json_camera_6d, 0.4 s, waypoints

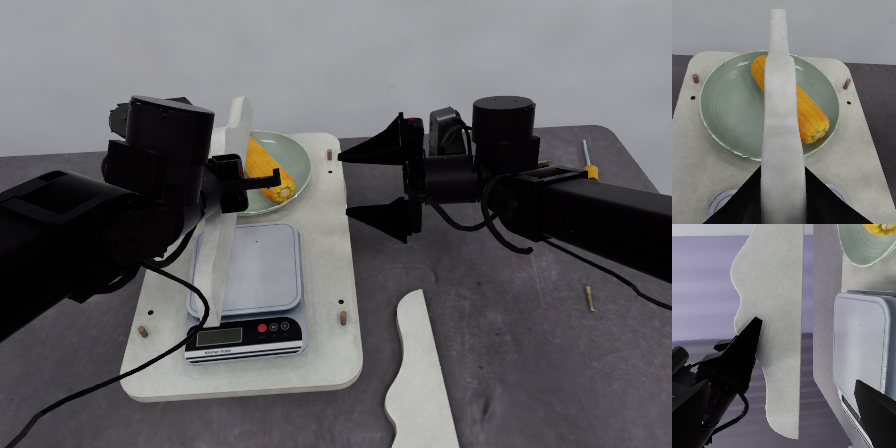R 19 -45 556, -99 5 12, 12 68 72, 88. L -140 -53 545, 3 -25 97, 99 -11 -6, 19. Camera 605, 0 -66 -75
{"right": {"position": [0.019, -0.045, 0.556], "rotation": [0.048, -0.730, 0.682, 0.120, 0.682, 0.721], "gripper": 0.088}, "left": {"position": [-0.140, -0.053, 0.545], "rotation": [-0.117, -0.963, -0.245, 0.993, -0.106, -0.059], "gripper": 0.019}}

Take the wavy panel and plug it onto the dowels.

{"right": {"position": [0.051, 0.029, 0.520], "rotation": [0.015, -0.761, 0.649, 0.572, 0.539, 0.619], "gripper": 0.088}, "left": {"position": [-0.262, -0.036, 0.583], "rotation": [-0.383, -0.897, -0.222, 0.907, -0.320, -0.273], "gripper": 0.000}}
